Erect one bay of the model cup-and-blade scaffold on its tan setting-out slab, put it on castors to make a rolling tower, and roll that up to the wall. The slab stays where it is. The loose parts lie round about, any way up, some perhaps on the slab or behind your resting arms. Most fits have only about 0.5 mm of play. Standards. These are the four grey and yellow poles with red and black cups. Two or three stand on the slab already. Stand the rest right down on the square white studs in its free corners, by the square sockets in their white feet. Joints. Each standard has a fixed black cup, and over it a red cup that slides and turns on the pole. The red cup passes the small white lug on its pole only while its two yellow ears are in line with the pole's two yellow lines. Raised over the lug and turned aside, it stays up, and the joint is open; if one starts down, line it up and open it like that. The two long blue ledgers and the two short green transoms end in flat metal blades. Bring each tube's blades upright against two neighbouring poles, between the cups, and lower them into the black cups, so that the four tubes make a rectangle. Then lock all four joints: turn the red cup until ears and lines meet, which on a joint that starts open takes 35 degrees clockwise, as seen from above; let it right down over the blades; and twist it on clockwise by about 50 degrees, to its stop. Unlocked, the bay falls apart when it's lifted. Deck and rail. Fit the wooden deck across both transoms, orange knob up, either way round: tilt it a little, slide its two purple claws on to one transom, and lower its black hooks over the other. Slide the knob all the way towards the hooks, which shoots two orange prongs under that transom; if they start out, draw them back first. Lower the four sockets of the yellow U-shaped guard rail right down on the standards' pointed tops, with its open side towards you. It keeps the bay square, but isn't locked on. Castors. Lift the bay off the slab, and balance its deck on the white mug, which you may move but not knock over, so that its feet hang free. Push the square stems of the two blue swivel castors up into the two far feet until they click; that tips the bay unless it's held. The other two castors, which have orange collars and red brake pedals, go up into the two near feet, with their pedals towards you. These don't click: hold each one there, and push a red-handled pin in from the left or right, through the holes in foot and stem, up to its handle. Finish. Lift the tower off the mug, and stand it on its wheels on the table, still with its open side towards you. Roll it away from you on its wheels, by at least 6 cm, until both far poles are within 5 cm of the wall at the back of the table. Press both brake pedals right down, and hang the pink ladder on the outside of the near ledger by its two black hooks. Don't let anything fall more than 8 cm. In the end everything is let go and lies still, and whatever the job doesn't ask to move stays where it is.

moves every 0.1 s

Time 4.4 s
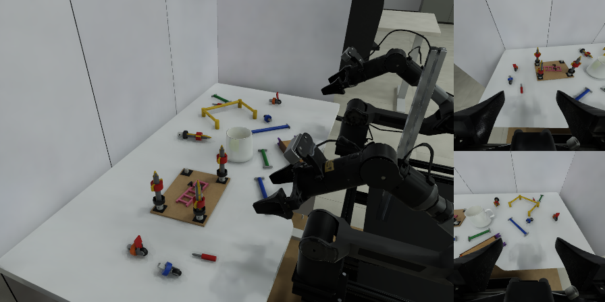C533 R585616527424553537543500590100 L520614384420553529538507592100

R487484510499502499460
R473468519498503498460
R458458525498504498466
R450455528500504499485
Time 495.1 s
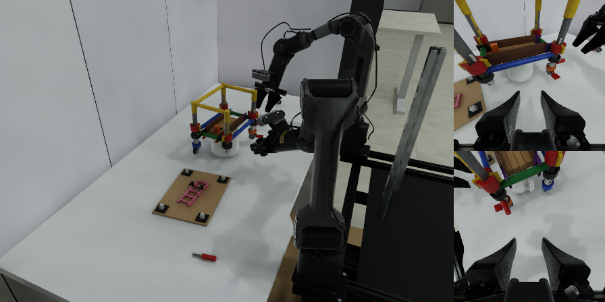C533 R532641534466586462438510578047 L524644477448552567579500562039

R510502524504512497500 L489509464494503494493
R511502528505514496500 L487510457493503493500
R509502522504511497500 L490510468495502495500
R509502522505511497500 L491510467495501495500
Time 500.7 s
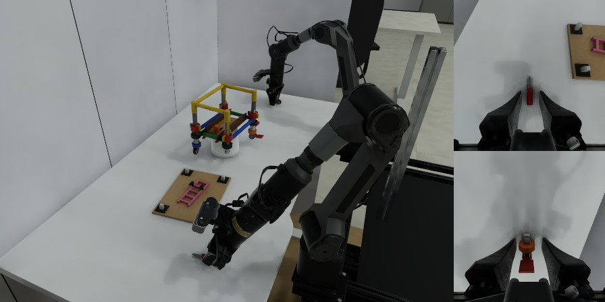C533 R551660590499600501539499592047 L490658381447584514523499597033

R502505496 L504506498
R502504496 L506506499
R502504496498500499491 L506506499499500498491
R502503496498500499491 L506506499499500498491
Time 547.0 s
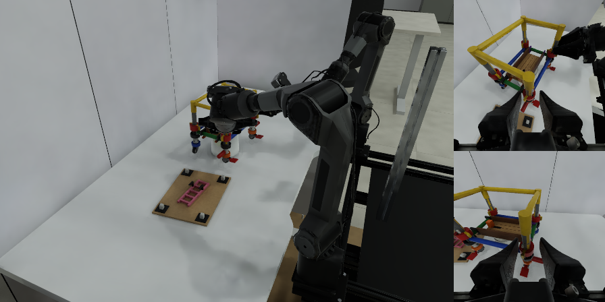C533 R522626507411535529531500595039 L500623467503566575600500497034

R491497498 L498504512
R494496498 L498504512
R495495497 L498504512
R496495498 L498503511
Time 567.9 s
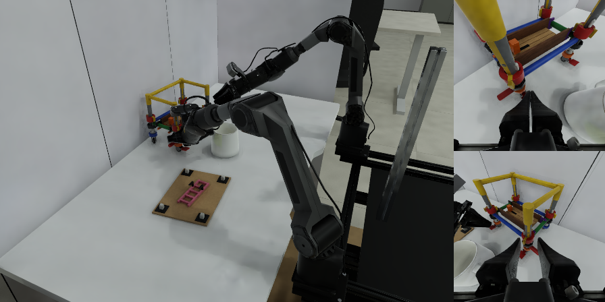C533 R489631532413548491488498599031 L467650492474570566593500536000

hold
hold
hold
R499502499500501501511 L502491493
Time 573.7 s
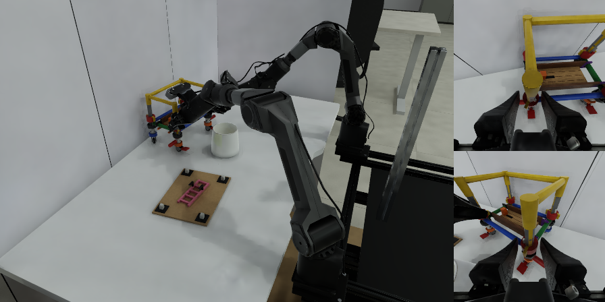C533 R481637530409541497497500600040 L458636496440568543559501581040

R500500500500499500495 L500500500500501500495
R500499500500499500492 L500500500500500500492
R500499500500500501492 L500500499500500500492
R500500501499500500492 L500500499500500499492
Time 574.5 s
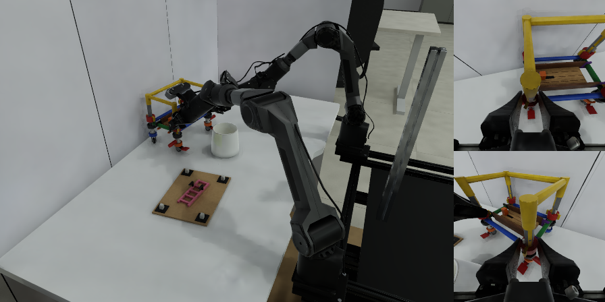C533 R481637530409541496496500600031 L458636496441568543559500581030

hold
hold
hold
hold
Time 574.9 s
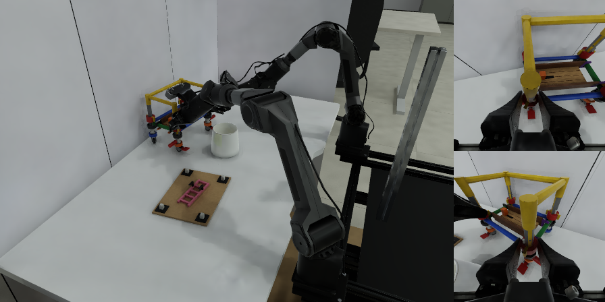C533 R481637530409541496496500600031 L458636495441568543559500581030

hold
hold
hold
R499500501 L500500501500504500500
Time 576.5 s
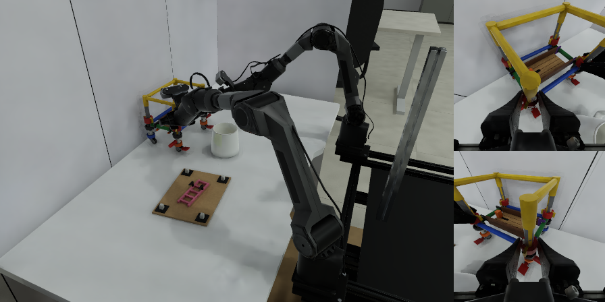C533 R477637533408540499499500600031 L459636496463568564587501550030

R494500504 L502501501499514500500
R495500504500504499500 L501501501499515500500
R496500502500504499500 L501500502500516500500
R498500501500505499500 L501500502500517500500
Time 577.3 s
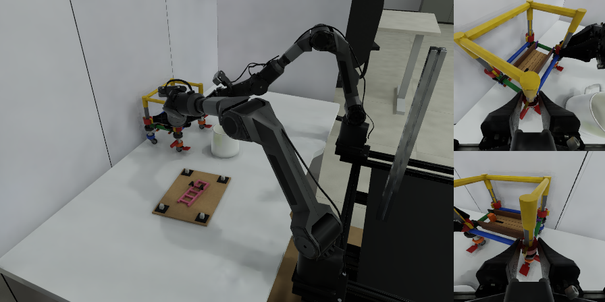C533 R475637534409540508509500600031 L460636496487568572599501517030

R500500500500506499500 L502500501500518500500
R500500501500505499500 L502500501500518500500
R500500500500505499500 L503500501500519500500
R500500500500503499500 L503500500500514500500
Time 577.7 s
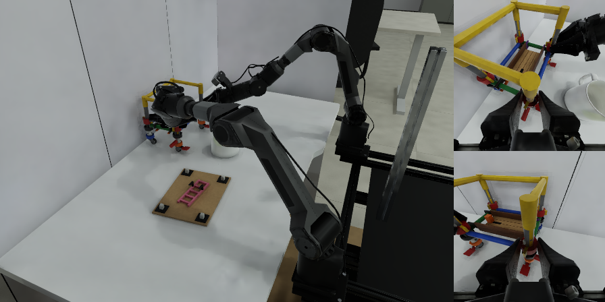C533 R475637534409540513515500599031 L460636496500568573600501499030

L503500500500508499500
L502500500500504499500
hold
hold
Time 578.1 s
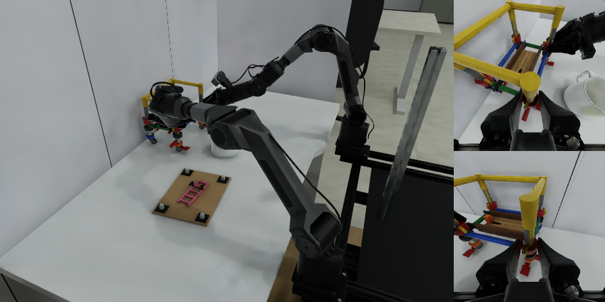C533 R475637534409540514515500599031 L460636496503568573600501495030

hold
hold
hold
hold
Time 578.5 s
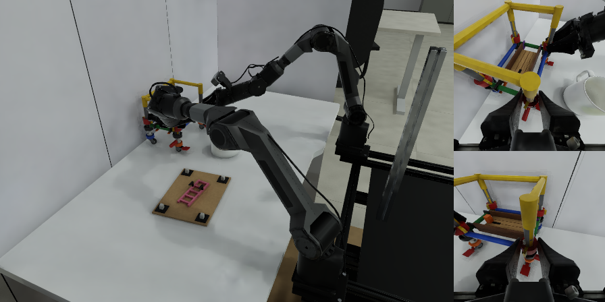C533 R475637534410540514515500599031 L460636496504568573600501494030

hold
hold
R501500500500500500514 L500499500501500500514
R501500500500500500512 L500499500500500500508
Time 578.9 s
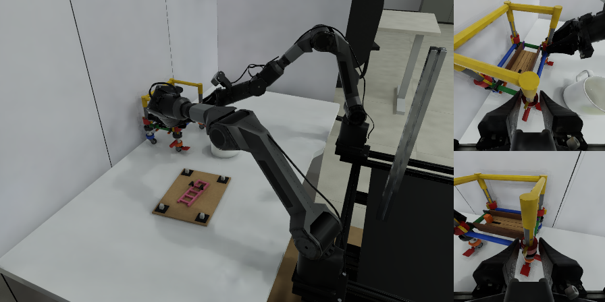C533 R475637534410541514515500599035 L460636496504568573600501494035

R501500500500500500506
hold
hold
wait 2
R507497499 L499495495
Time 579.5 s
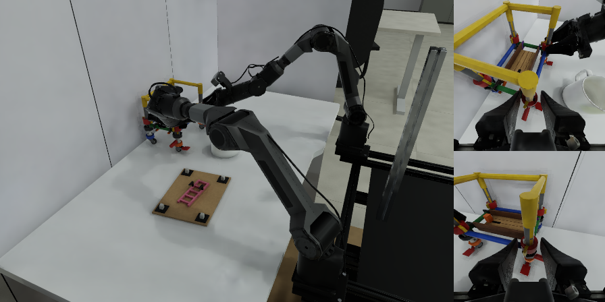C533 R476638534410541514515500599042 L460636496505568573600500493039

R512494498 L499492491
R513493498 L499490488
R508494499 L500491490
R507494499 L501492491
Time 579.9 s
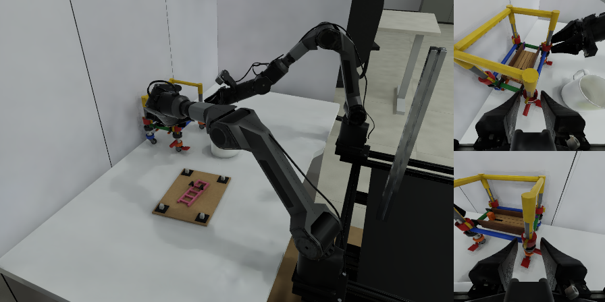C533 R479636533410542514515500599042 L459634494504568573600500494039

R507495499 L501493491
R508494498 L502493491
R507494498 L502492491
R507494498 L502492491
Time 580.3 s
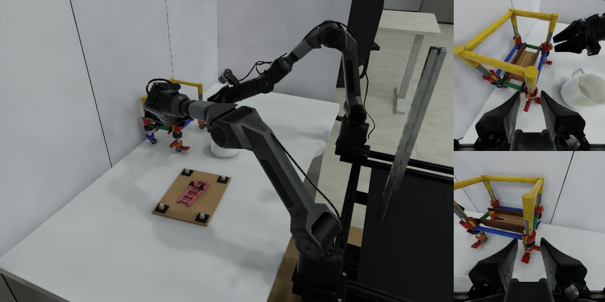C533 R482635533410542514515500599042 L459632491504568573600500494039

R506495498 L502493492
R504496498 L502495494
R501497499 L502497496
R499497499 L502498498
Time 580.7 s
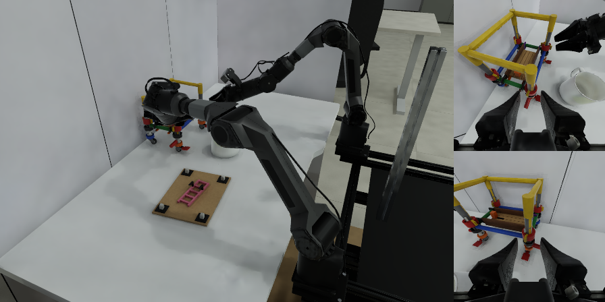C533 R484634533410542514516500599042 L459630489504568573600500494039

R499497499 L502498499
R499497499 L502498499
R499497499 L502498499
R499498499 L501499499
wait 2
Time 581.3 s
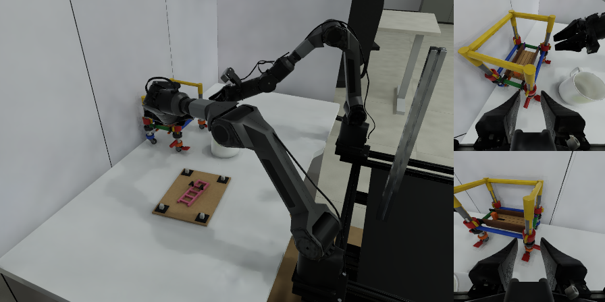C533 R483634533410541514515500599042 L459630489504568573600501494039

hold
hold
R505509499500494495495 L508506499500492500495
R509518499500487490495 L515513498499485499495
R512527498500482486490 L519516500499479500490
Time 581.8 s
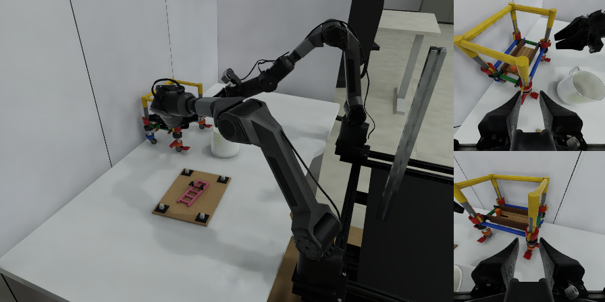C533 R484635531410543508509500600038 L462632487501569572600499499034

R514532499501480484490 L519516501500477501490
R508533499501484486490 L517517502500477501490
R501534500500488488490 L514519501500477501490
R492530501500494493490 L507520504500481502490
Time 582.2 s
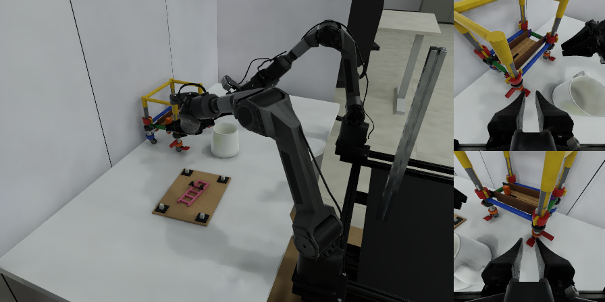C533 R487645529418556489487499599020 L470640488483571568596498527017

R487525501499498497490 L502520507500486502490
R489516502499500499491 L497513506500492503492
R493509503500501500493 L494512507500495502494
R496504503500501500495 L493515508499498502495
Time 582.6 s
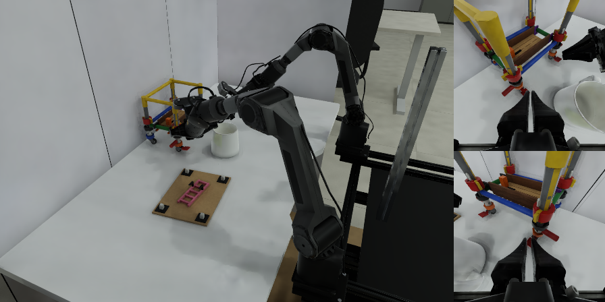C533 R485650529419557488486500599006 L471643489476570567593499536002

R497503503500501500495 L493516509
R497503503 L494510509
R498503502 L494506509
R498503502 L494505509501500503500
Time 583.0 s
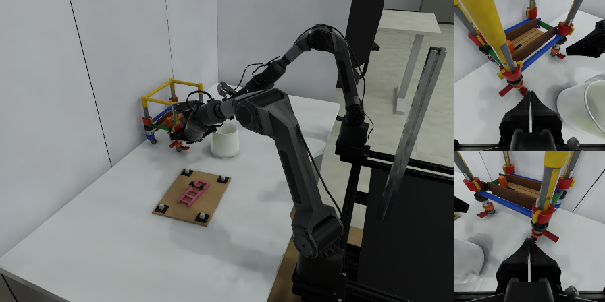C533 R484650530419557488486500599000 L470647490476572566593498536000

R499502502 L493506510
L493507510
L493506510
L494504509
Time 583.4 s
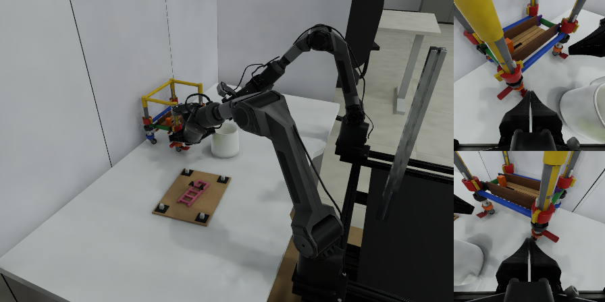C533 R484650530419557488486500599000 L469649491476571566593499536000

L495502507
L496500506
L497500506
L497500506
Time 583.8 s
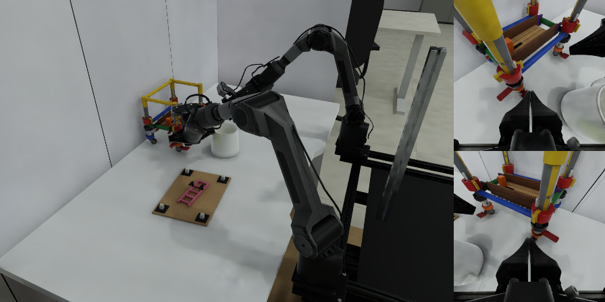C533 R484650530419557488486500599000 L468650491476571566593499536000

L497500506
L498500504
L499500502
hold
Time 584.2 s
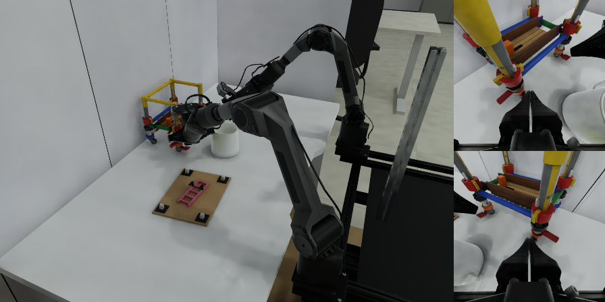C533 R484650530419557488486500599000 L468650493474570566593500536000

hold
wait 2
L499506499499499500500
L499513498
L499516498
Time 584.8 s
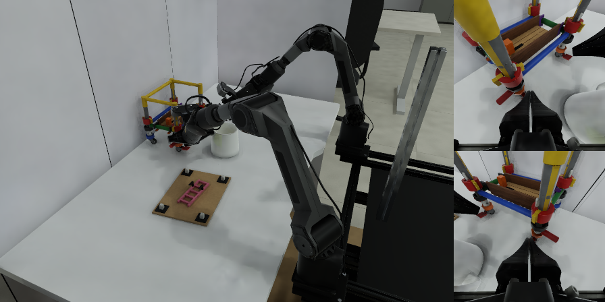C533 R484650530419557488486500599000 L467651493473570566593501537000

L500517498
L501518497
L501518496
L501518496
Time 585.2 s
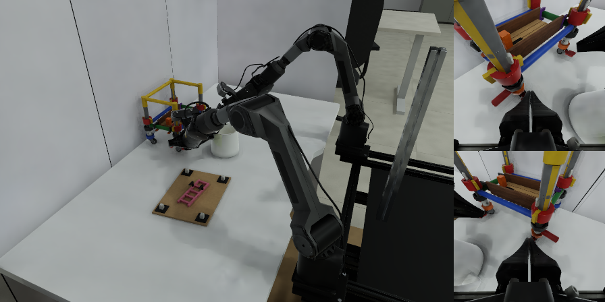C533 R484651530419557488486500599000 L467655493473570566593501537000

L501518496
L501516495
L502514494497499498500
L503512494497499498500
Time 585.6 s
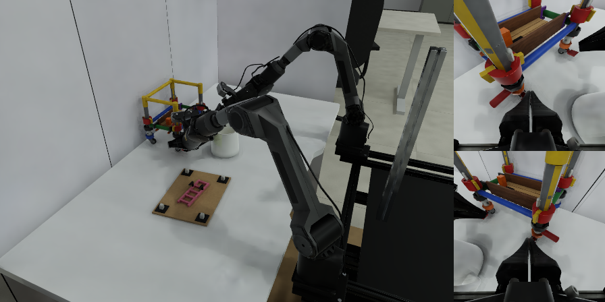C533 R484651530419557489486500599000 L466656494472569567593502537000

L503512494498499497500
L503511494497500498500
L503511494497500498500
L502510494498500498500
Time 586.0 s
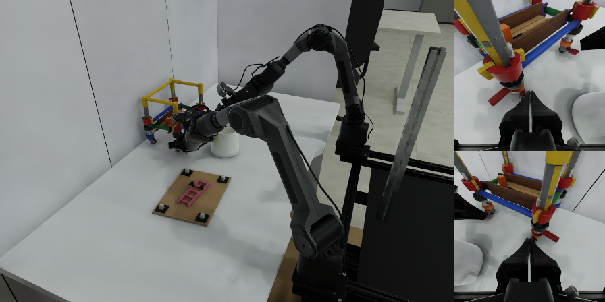C533 R484651530419557489486500599000 L467657493472570566593501538000

L502508496
L502497497
L503486498
L504477493
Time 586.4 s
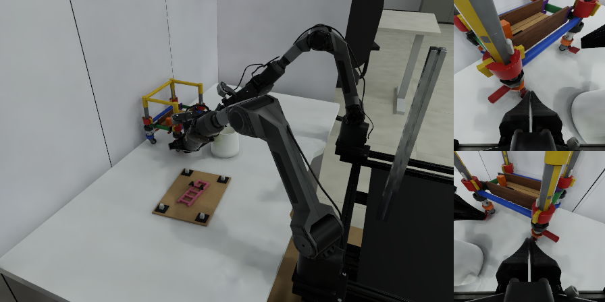C533 R484651530419557489486500599000 L467657492473571565593501538000

L503469490
L504459486
L505453483
L504463488
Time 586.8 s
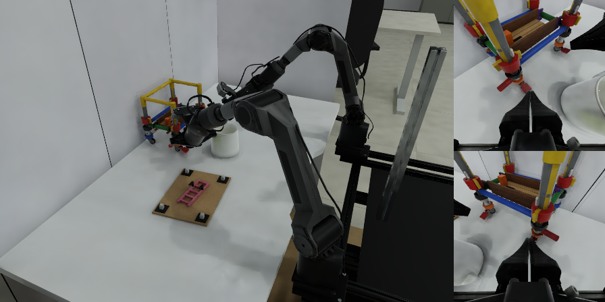C533 R484651530419557489486500599000 L470649487474573564593500537000

L501474495
L499483499
L500486501
L500486502
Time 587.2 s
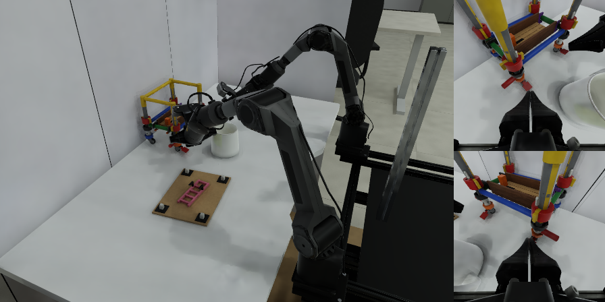C533 R484651530419557489486500599000 L470648486474573564593500538000

L499485502
L499487502
L499491502
L499494502
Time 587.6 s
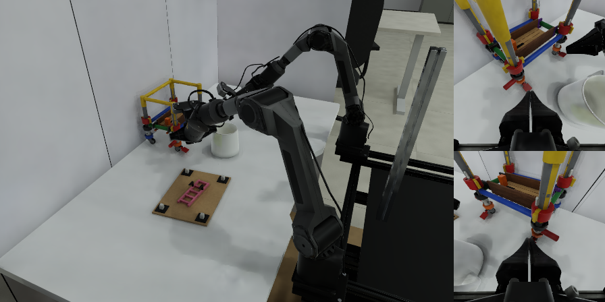C533 R484651530419557489486500599000 L470645486474572565593500537000

L499497501
L499497501
L499497501
L499498501
hold
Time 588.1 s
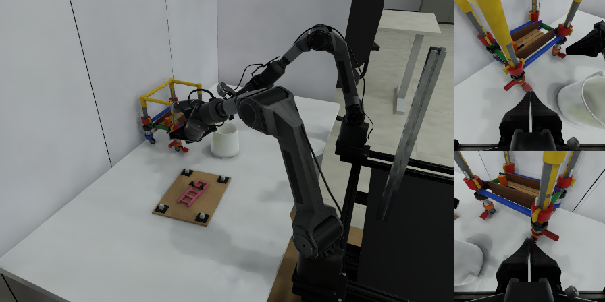C533 R484651530419557489486500599000 L470644486473571565593501537000

hold
hold
R499506500500501499500
R499511500500502498500
R499514500
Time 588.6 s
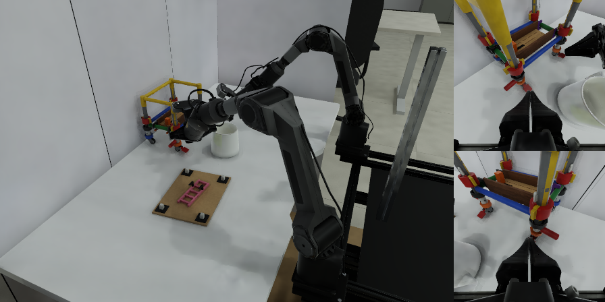C533 R484652530419558489488501599000 L470644486473571565593501537000

R499514499
R499513499
R499512498
R500512497
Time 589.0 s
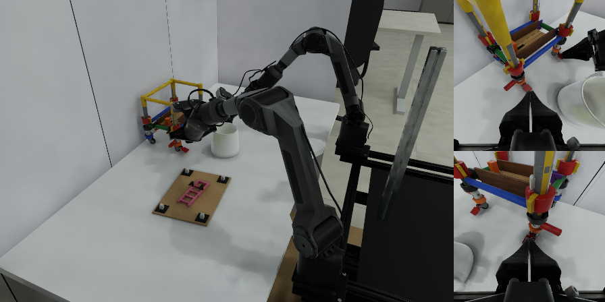C533 R483656531420559491489500599000 L470644486473571565593501537000

R501513497
R501510497
R502507497
R503507497
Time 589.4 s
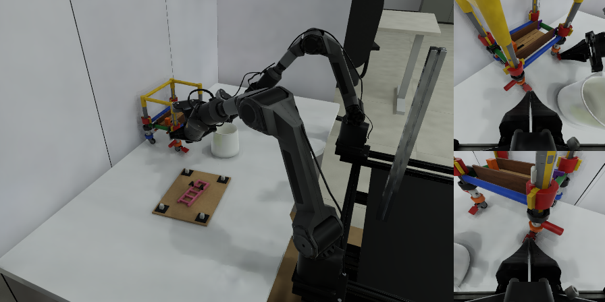C533 R483658531419558491489500599000 L470644486473571565593501537000

R503507497
R503507497
R503507498
R503507498
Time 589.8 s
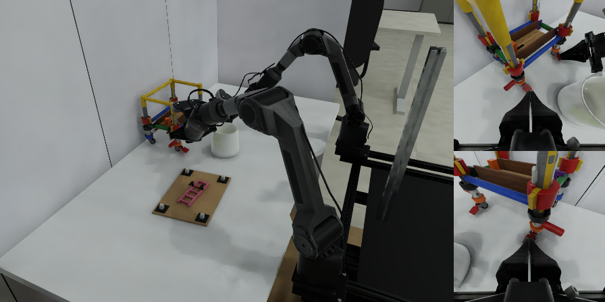C533 R482658531419557490488500599000 L470644486473571565593501537000

R503506498
R504497499
R503487499
R508479500
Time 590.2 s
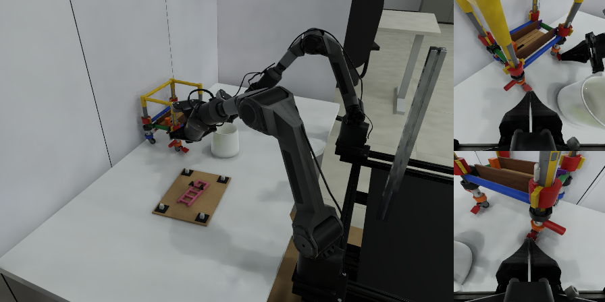C533 R484658530420559490488501599000 L470644486473571565593501537000

R511470503
R516461504
R520456505500501503500
R515466507500501503500
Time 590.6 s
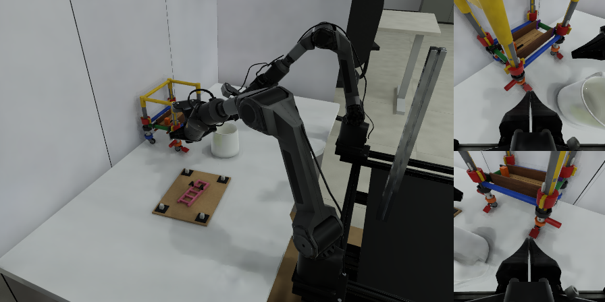C533 R490651529422561489487502599000 L470644486473571565593501537000

R506476507501502503500
R500483506501502503500
R498485506501502504500
R497484505500501504500
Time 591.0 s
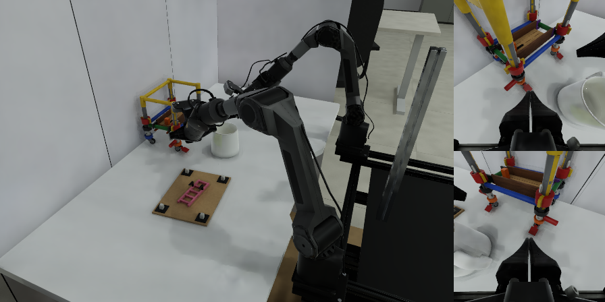C533 R491649530422561489487501599000 L470644486473571565593501538000

R497483505501501504500
R497486504500501504500
R497490502
R497494501
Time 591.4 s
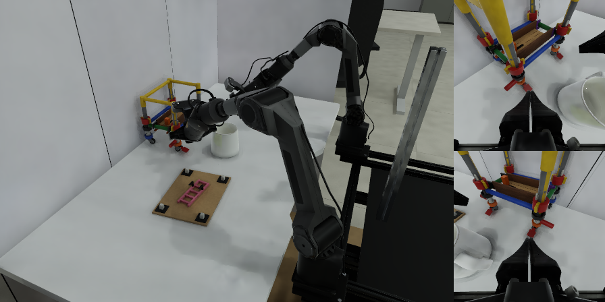C533 R491647531420560490489501599000 L470644486473571565593501538000

R498496501
R498497500
R498498500
hold
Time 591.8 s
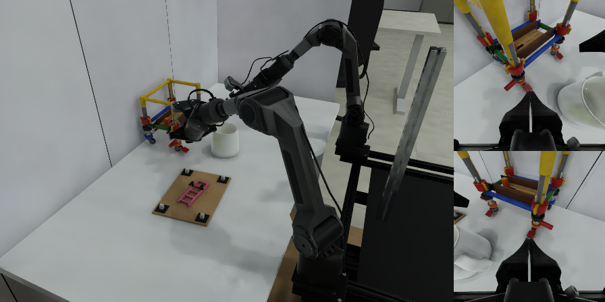C533 R491646531420559490489501599000 L470644486473571565593501538000

hold
hold
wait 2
L503500488496506502540
L506501476492513504540
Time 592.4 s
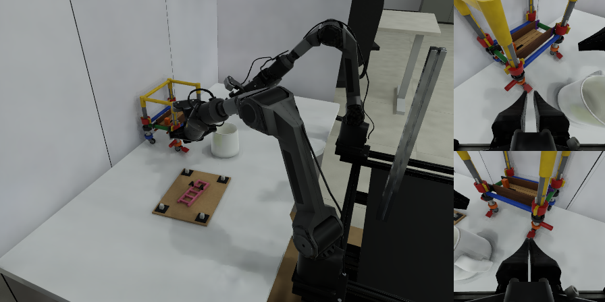C533 R491645531419558490488501599000 L470644486473571565593502536012

L510502467489518506532
L512505462487520505512
L514506462486521505500
L515507462486521505500
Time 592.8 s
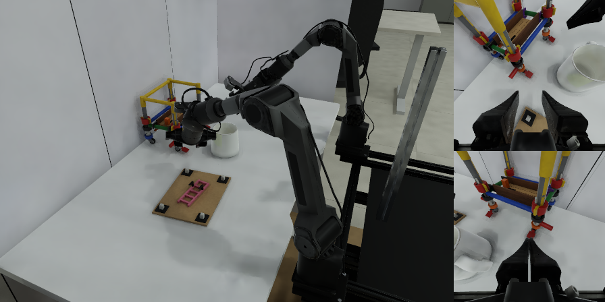C533 R491645531419558490488501599000 L471643474481577561598512514043

L515507461486522505500
L515508460486522505500
L515508459486522505500
L515508458485522505500
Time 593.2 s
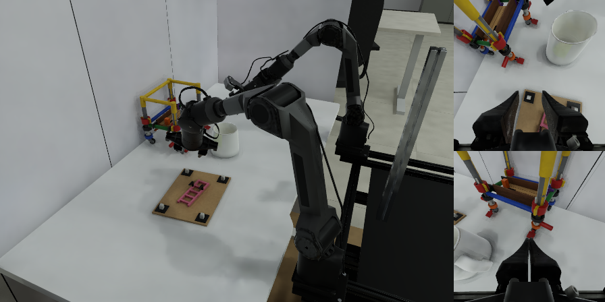C533 R491645531419558490488501599000 L474643462489583554597520489043

L515507461486521505500
L513507465487518504500
L512507470489515503500
L510507480492510501500
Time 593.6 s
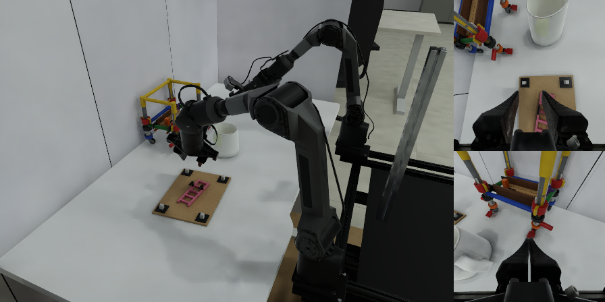C533 R491645531419558490488501599000 L476642454492588547593524471043

L510507482493508500500
L509506483494508500500
L509506483494508500500
L509506484494507500500
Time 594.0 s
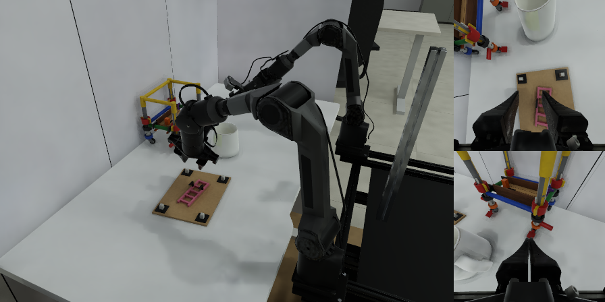C533 R491645531419558490488501599000 L477642450493589544590525463043

L508506485494506500500
L508506485494506499500
L508506485494506499500
L508507487495505499500
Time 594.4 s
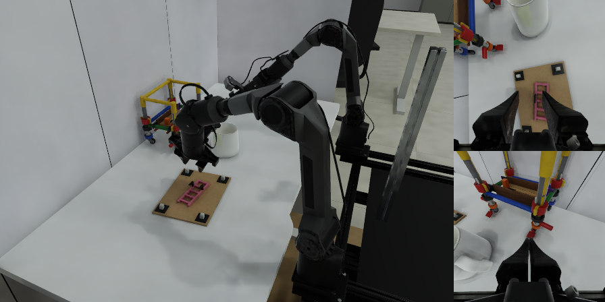C533 R491645531419558490488501599000 L477642447494591542587525458043

L508507490496504499500
L507506492496502498500
L506506493497502498500
L506505494497501498500
